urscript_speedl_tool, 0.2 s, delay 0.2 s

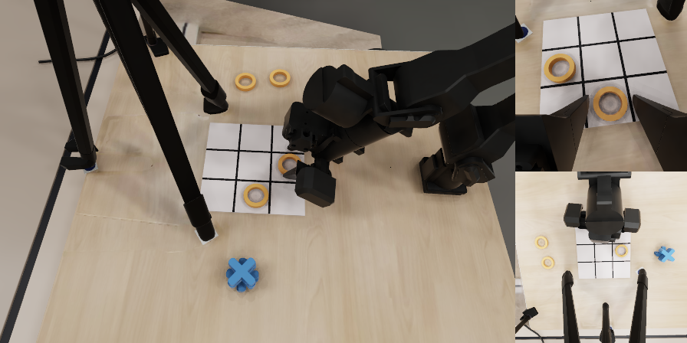R 60 523 289, -56 82 9, 17 1 99, 52. Camera 544, 0 89 46, 100 0 0

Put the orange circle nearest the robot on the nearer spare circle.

speedl(in_tool([0.051, 0.028, -0.061, -0.01, 0.00, -0.01]), a=5)
rq_move(255)
